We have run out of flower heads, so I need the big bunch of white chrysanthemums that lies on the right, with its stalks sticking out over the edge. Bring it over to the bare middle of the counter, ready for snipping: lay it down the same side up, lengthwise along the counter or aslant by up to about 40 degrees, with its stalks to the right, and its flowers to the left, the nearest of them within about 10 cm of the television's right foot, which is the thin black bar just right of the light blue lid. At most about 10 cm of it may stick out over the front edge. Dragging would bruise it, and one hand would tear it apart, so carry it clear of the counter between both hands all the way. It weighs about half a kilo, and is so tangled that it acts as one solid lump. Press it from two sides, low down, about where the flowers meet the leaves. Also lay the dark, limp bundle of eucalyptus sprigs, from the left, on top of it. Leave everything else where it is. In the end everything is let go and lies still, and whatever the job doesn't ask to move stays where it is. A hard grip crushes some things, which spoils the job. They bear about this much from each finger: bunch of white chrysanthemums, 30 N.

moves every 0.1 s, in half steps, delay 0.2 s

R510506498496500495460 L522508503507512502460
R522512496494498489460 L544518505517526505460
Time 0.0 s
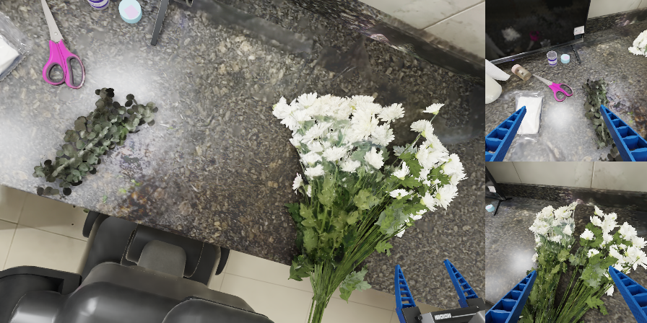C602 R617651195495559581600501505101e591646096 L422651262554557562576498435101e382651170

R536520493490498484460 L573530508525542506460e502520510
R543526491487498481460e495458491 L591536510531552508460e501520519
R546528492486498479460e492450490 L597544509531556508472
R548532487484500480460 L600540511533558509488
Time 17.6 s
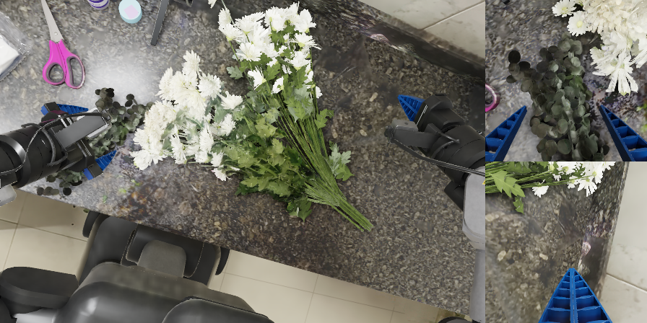C602 R622677278487577562496437578000e614617170 L464707257545585529554500416100e408590215

L496510495
hold
hold
hold
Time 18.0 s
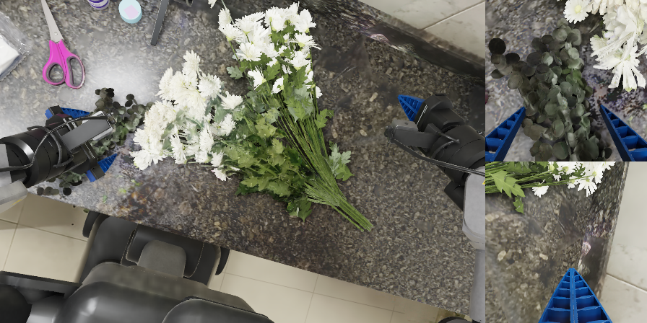C602 R622677278487577562496437578000e614617170 L463711255542587527554500416100e422586223

L500500500502498499460
L500500500502498499460
L498502494498500501460
L497502499498500501460
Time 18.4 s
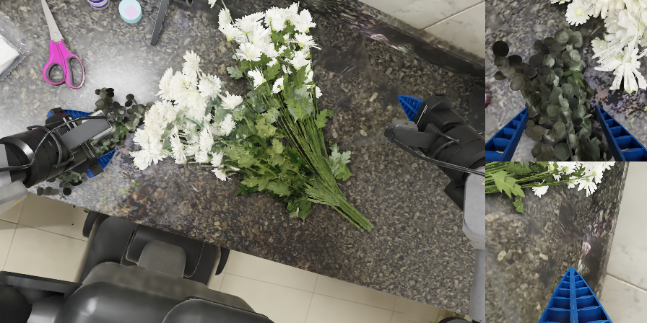C602 R622677278487577562496437578000e614617170 L463710256542586528554500416076e422585223

L499502498500500500460
L499502498500500500460
hold
hold
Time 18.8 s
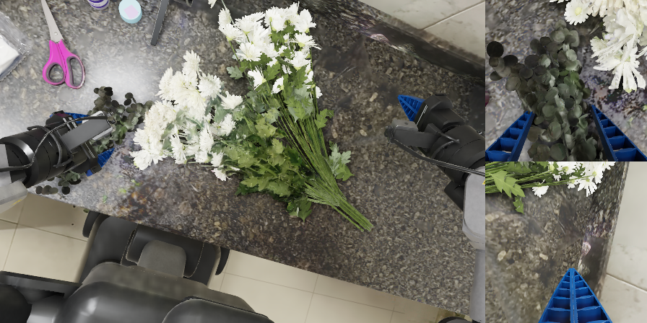C602 R622677278487577562496437578000e614617170 L463711256542586527554500416076e420586222

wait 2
L497472499499502503490
L496444501498504505490
L507398514503510501490
L519366506497514499490e417536394
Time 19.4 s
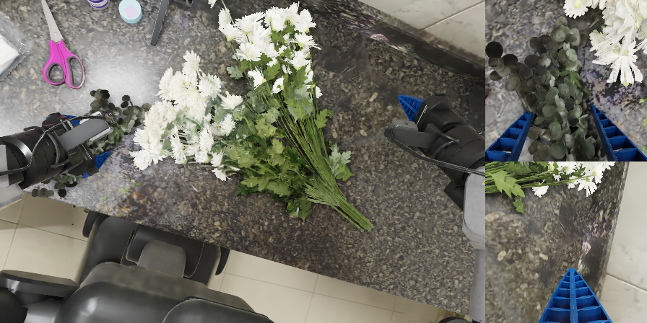C602 R622677278487577562496437578000e614617170 L460707255538589526554501416076e412588214

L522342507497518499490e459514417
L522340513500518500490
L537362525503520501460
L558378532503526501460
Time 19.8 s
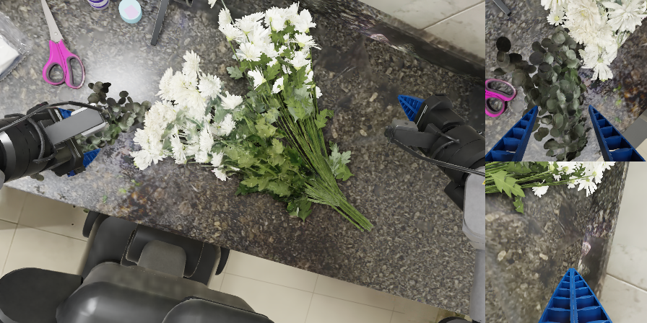C602 R622677278487577562496437578000e614617170 L461681255537591517545499411049e397594202

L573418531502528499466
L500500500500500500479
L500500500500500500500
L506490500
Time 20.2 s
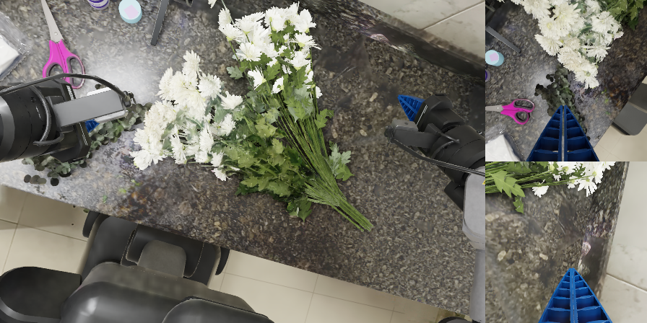C602 R622677278487577562496437578000e614617170 L468666260537592514534500406000e396598208

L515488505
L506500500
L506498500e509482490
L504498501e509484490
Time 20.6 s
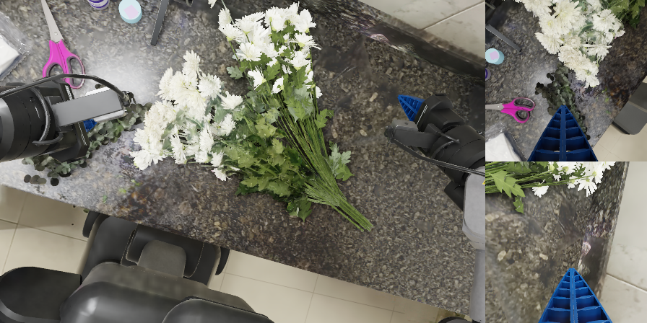C602 R622677278487577562496437578000e614617170 L469665260537592514533501406000e396599209

L503500501
hold
hold
hold
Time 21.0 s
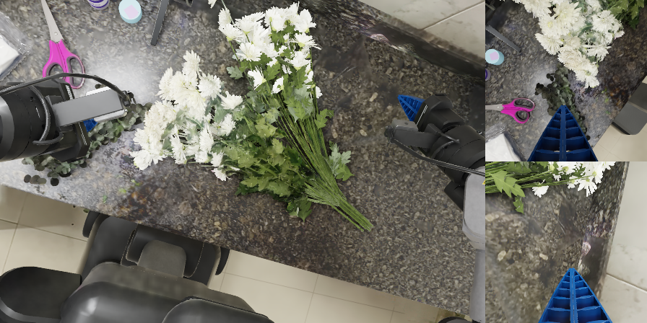C602 R622677278487577562496437578000e614617170 L469665260537592514533501406000e396598208

hold
hold
hold
hold
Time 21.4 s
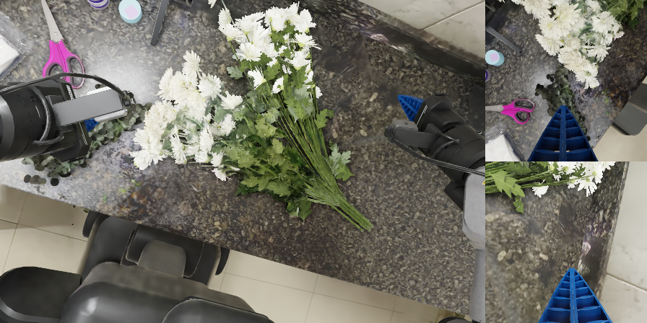C602 R622677278487577562496437578000e614617170 L469665260538592514533501406000e396597207

L495520498501494496540
L488542496501490491540
L478566493502484489540
L473582495503478484540
L467592491503476484540
L469594490503476484540
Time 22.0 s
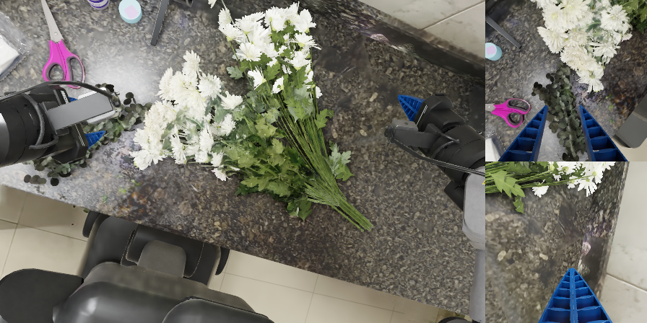C602 R622677278487577562496437578000e614617170 L466677260544588520543499410057e395597202

L473596491502478487527
L478598491502482489513
L488590491502488495500
L497582491501494502500
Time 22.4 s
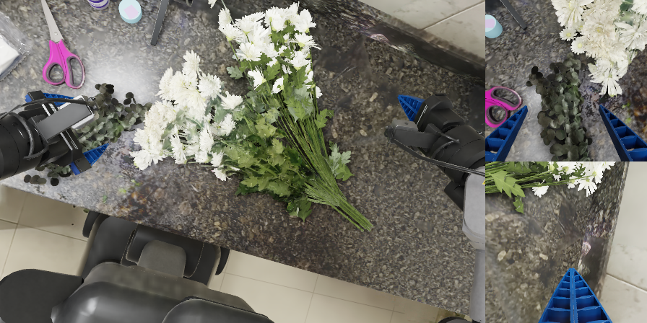C602 R622677278487577562496437578000e614617170 L461696260549581531556498417100e396595201

L501564491
L500556489499500503500
L497540492e545492558
L497526491
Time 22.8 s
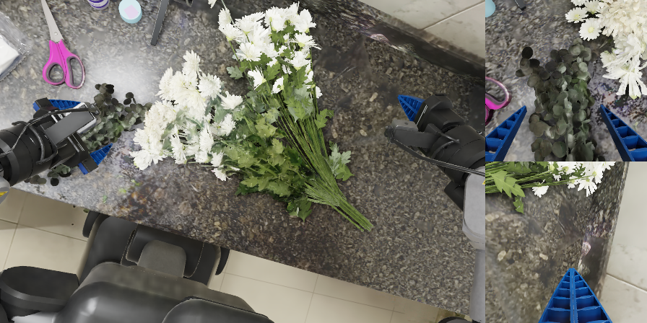C602 R622677278487577562496437578000e614617170 L461708260548581535559500419101e403593213

L499512498
L501508502
L501504502
hold
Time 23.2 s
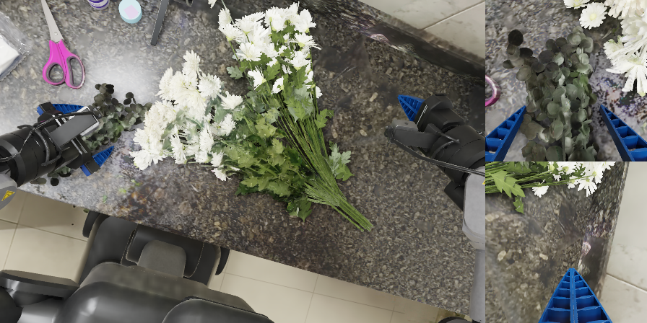C602 R622677278487577562496437578000e614617170 L461712259547581533559499419101e407593219

hold
hold
L499502503
L499504503
L500504500
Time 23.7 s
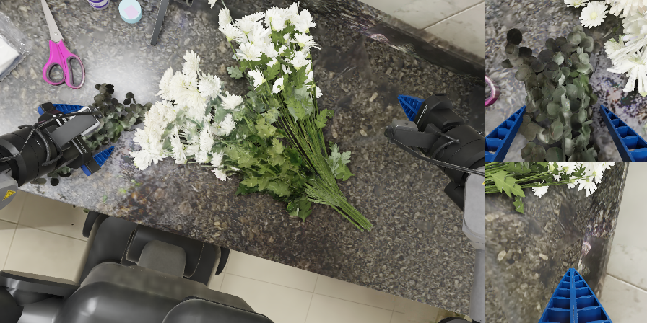C602 R622677278487577562496437578000e614617170 L461712259547582533559499419101e408593220

L499506498
L500500500
L500500500500500500500
hold
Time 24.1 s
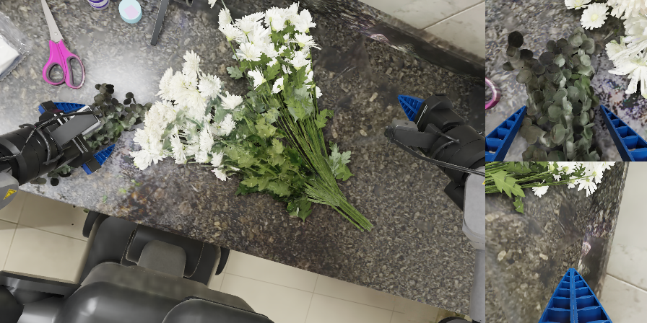C602 R622677278487577562496437578000e614617170 L461712260548581534559500419101e408593221

hold
hold
hold
L499500498500500500495
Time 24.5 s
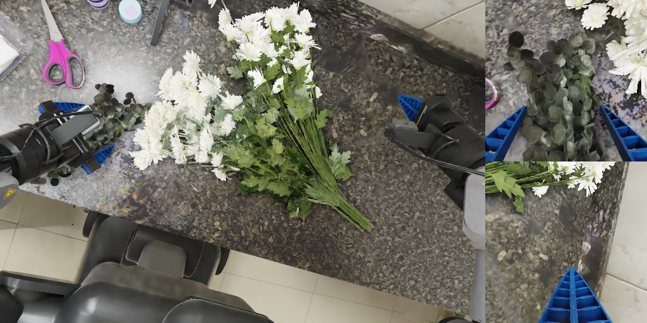C602 R622677278487577562496437578000e614617170 L461712260548581534559500419101e408593221

L499500498500500500495
L502500499500500500493
L502500499500500500493
L500500500500500500493
L500500500500500500493
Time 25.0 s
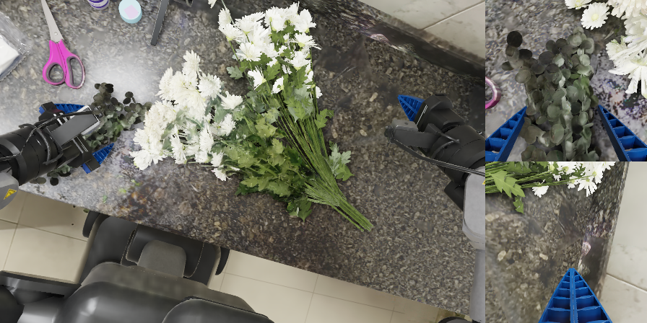C602 R622677278487577562496437578000e614617170 L461712260548581534559500419092e408593221

L500500500500500500493
L500500500500500500493
L500500500500500500493
L500500500500500500493
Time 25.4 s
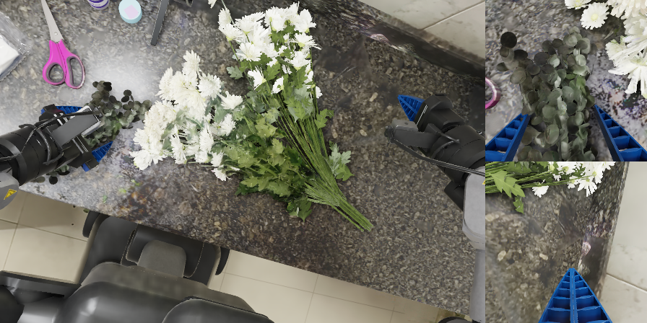C602 R622677278487577562496437578000e614617170 L461712260548581534559500419082e408593221

L500500500500500500493
L500500500500500500493
L500500500500500500495
L500500500500500500495
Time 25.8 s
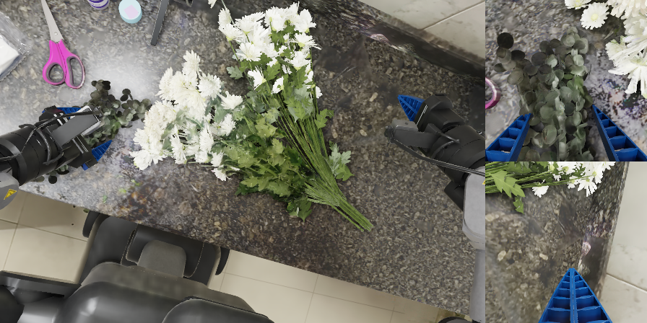C602 R622677278487577562496437578000e614617170 L461712260548581534559500419077e408593221

L500500500500500500506
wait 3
L500494500
L497490499
L499480498
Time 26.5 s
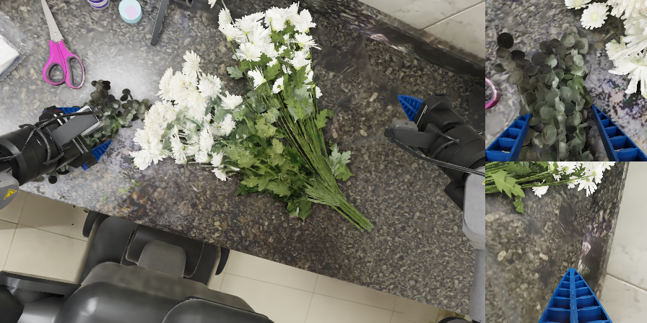C602 R622677278487577562496437578000e614617170 L461712260547581534559500419077e408593220

L499476498
L501476502
L501480502
L501488502
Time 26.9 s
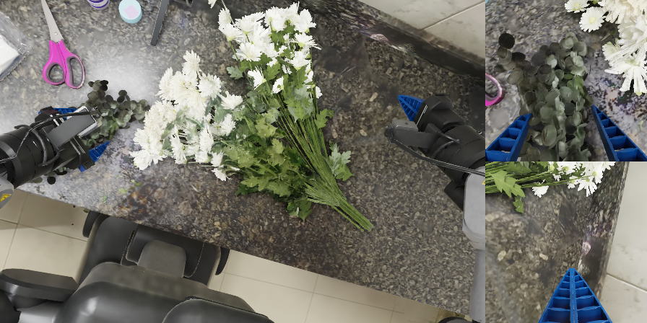C602 R622677278487577562496437578000e614617170 L460708259547581534559500419077e406592215

L503494501
hold
hold
hold
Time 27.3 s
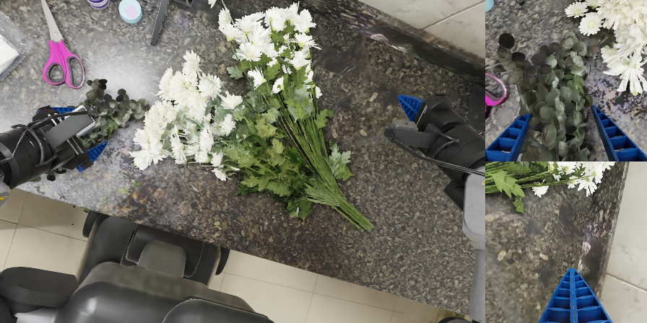C602 R622677278487577562496437578000e614617170 L460707259547581534559500419077e403592212

hold
L498474501499504503500
L496450501497506503500
L501410508499512504500e438536406
L503382509499516504500e463518416
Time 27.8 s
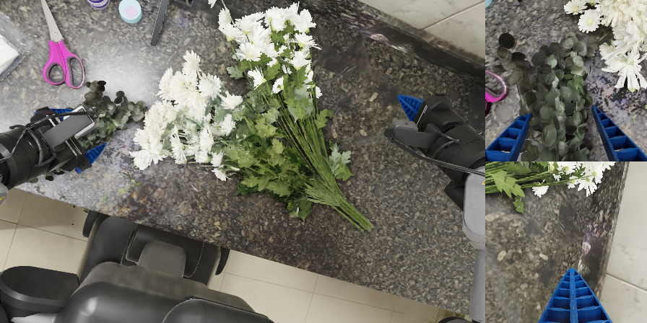C602 R622677278487577562496437578000e614617170 L458704258546583532558500418077e399594206

L504370511499518504500
L501376515499516504500
L519388517500520506500
L537394520500524506500
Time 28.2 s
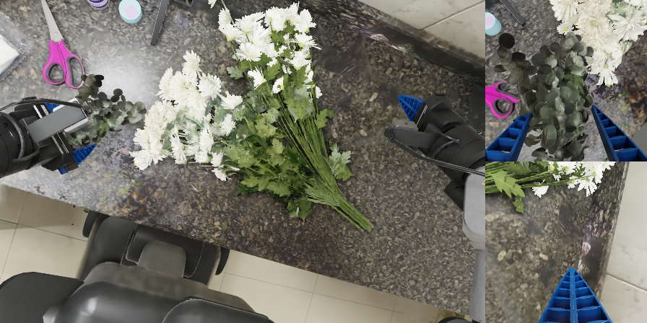C602 R622677278487577562496437578000e614617170 L458682258545586523548499412077e393598196

L566414523501528502500
L584432527500530500500e497580637
L598454528500532500500
L607464531502532495500
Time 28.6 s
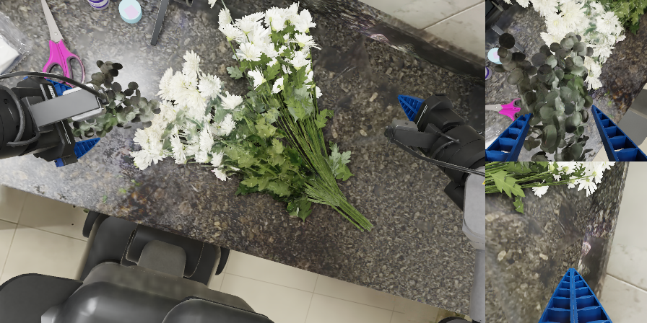C602 R622677278487577562496437578000e614617170 L469665262544589514531499405077e394608211

L624470531504534492500e597592654
L625472527502534493500
L612484521501530497500
L612490515501528497500
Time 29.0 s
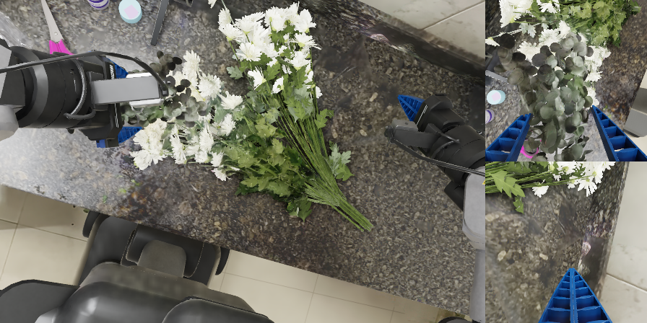C602 R622677278487577562496437578000e614617170 L491660268549587504509499400077e406626240

L611498502501528496500
L611504494500526494500
L607514478498522494500e575494526
L603518467498520494500e566492517
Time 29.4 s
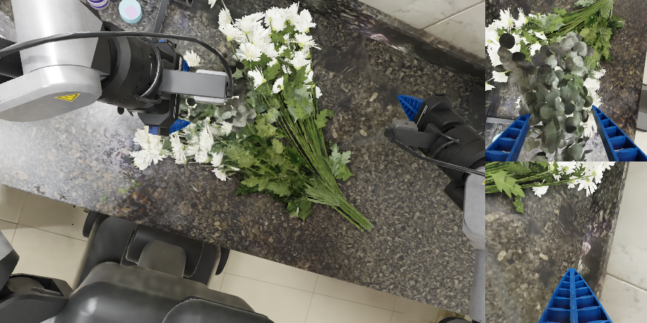C602 R622677278487577562496437578000e614617170 L513659269551586494489500401077e425626251

L595528457500516494500
L592534449500516494500
L585544448500516494500
L584550450500516494500e551514507
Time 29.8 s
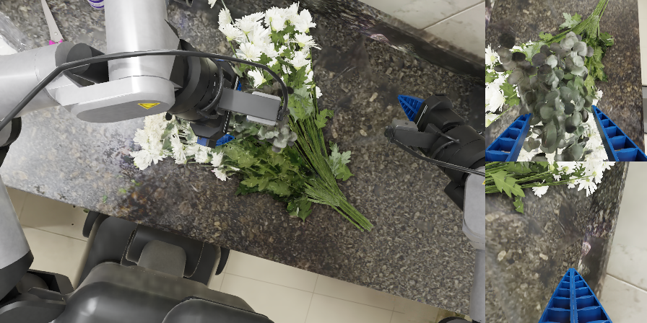C602 R622677278487577562496437578000e614617170 L533664261554583487477500403077e438628255

L571570455502514495500e543520506
L561582463506514498500
L545586471506512498500
L534582477506508498500
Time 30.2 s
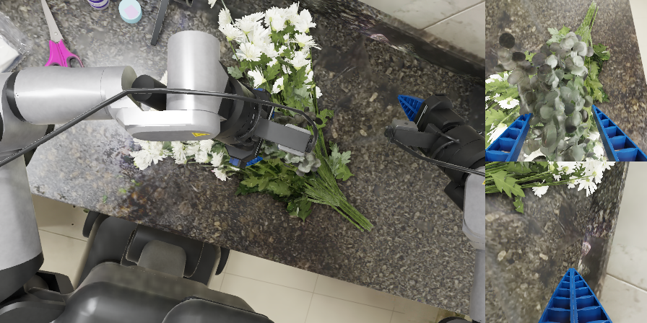C602 R622677278487577562496437578000e614617170 L548676252556581483467504406077e447632256

L522566484504506501500
L516550486503506501500
L511526494
L502512499
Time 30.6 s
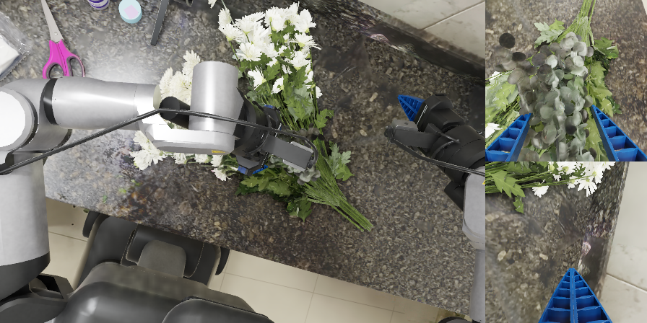C602 R622677278487577562496437578000e614617170 L554689249556581483462507408077e451638256

hold
hold
hold
L501502502500500500524
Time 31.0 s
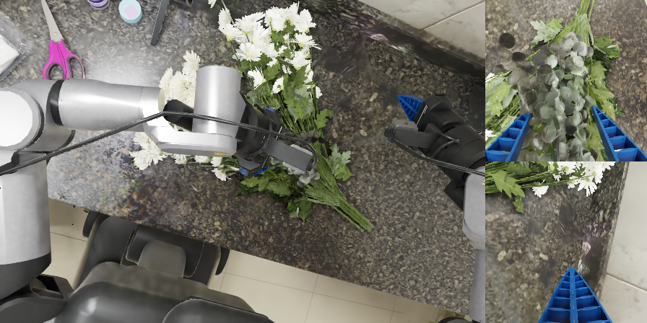C602 R622677278487577562496437578000e614617170 L554690248556581483462507408077e452639256

L501502502500500500524
L501500502500500500515
hold
hold
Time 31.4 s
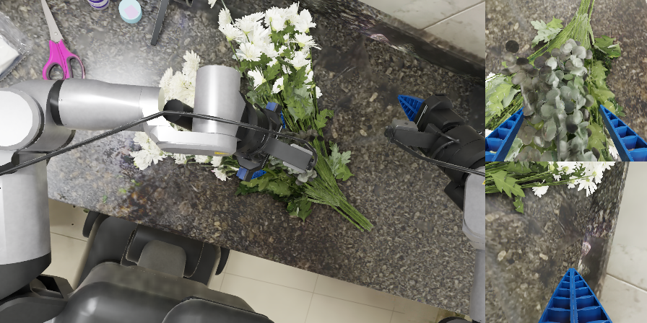C602 R622677278487577562496437578000e614617170 L554691249556581483462507408100e452639256

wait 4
L494482500
L488464502
L477436508
L469422509499498498500
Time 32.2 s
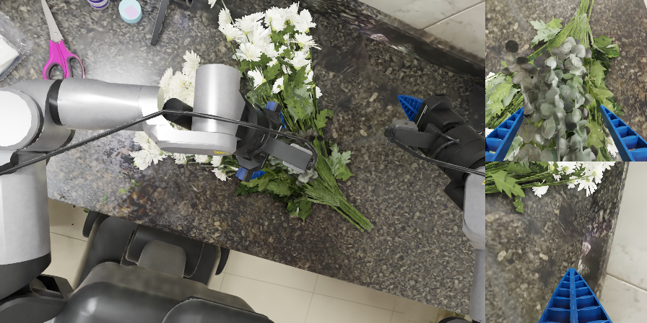C602 R622677278487577562496437578000e614617170 L553688249556581483462507408100e450637256

L460420512499490498500
L450428514497486499500
L440436517495484498500
L437440521493480498500
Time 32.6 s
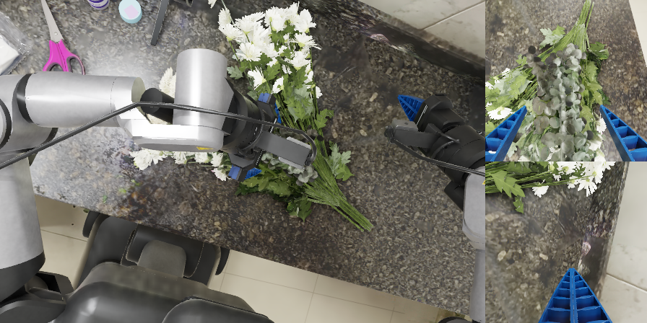C602 R622677278487577562496437578000e614617170 L545673251557581484467505406100e443631256

L441450519495480498500
L447458517495482498500
L458468513496488499500
L467476510497490499500
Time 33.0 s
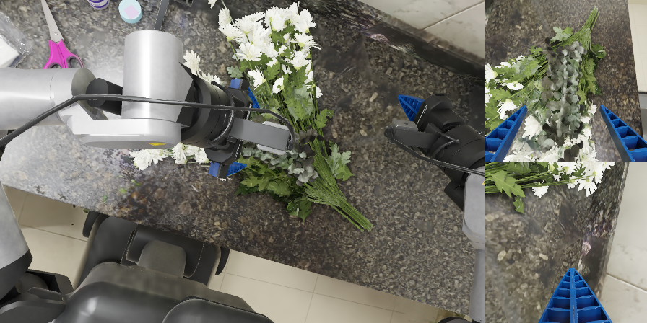C602 R622677278487577562496437578000e614617170 L533662255560579489480501402100e433626253

L484486504
L494496500
hold
hold
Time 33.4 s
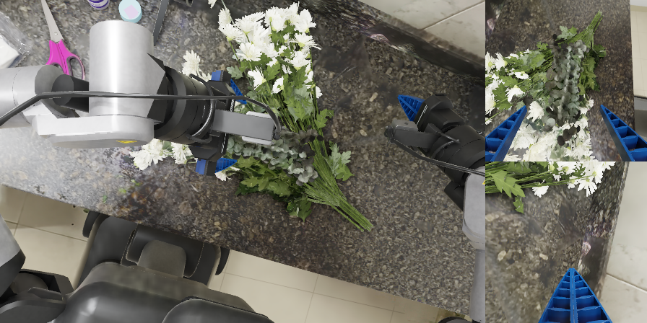C602 R622677278487577562496437578000e614617170 L529659256561579491485500401100e428625252

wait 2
R500500500500500500540
R500500500500500500540
R500500500500500500540
R500500500500500500540
R500500500500500500540
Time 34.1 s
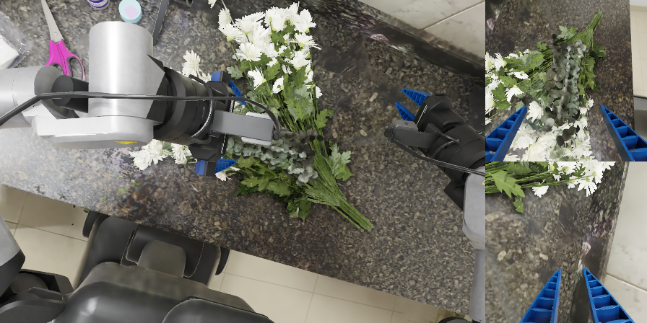C602 R622677278487577562496437578043e614617170 L529659256561579491485500401100e428625252

R500500500500500500540
R500500500500500500526
R500500500500500500512
hold
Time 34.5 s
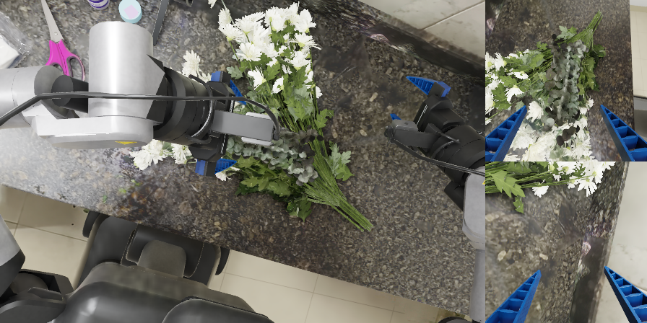C602 R622677278487577562496437578098e614617170 L529659256561579491485500401100e428625252

hold
hold
hold
hold
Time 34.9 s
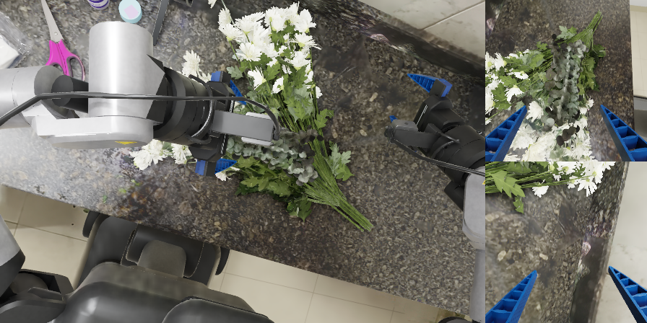C602 R622677278487577562496437578100e614617170 L529659256561579490485500401100e428625252

hold
hold
hold
hold
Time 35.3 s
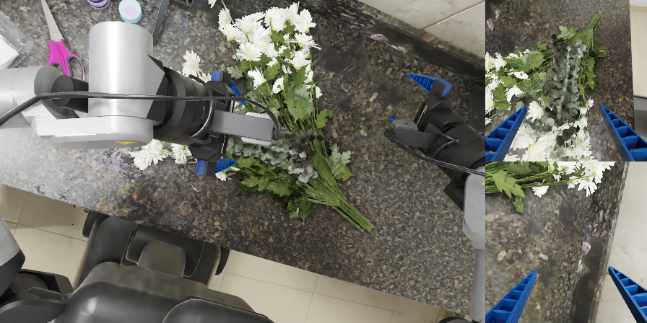C602 R622677278487577562496437578100e614617170 L529659256561579490485500401100e428625252

hold
hold
hold
hold
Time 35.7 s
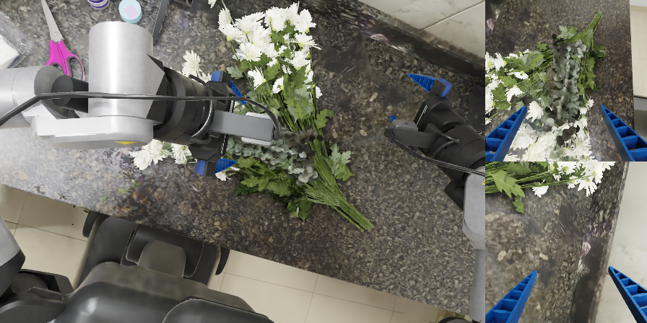C602 R622677278487577562496437578100e614617170 L529659256561579490485500401100e428625252

hold
hold
hold
hold
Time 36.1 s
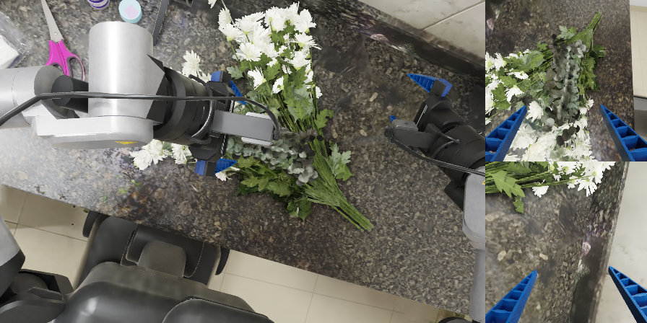C602 R622677278487577562496437578100e614617170 L529659256561579490485500401100e428625252

done
